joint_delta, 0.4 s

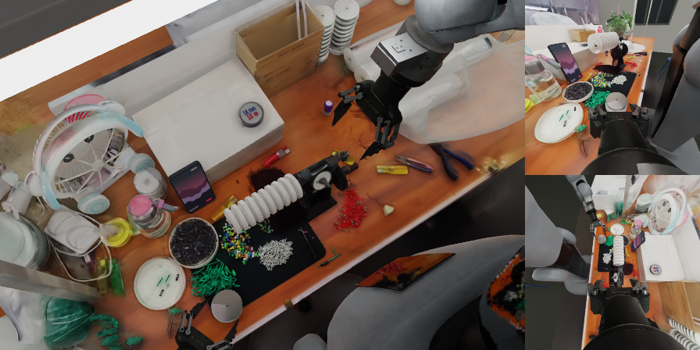R joints -92 -49 51 125 75 -19 -42, 315 -133 309, -2 37 -93, 100 4 0, 80. L joints -45 10 150 -109 -30 -24 14, 203 217 32, 35 -74 -57, -91 -42 0, 79. Camera 113 169 996, 31 -18 -93, -52 -86 0

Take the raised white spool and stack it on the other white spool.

R500500500500500500500501 L715591225470503504608501
